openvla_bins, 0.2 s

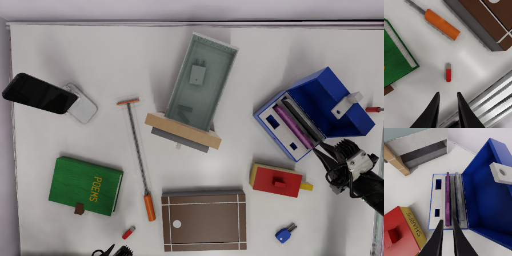R 316 53 491, -44 -60 67, 76 -64 -7, 18. L -215 349 563, 20 -27 94, 70 71 5, 30. Camera 599, -2 8 -100

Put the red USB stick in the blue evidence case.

128 128 128 128 128 128 46 128 127 135 128 127 128 80
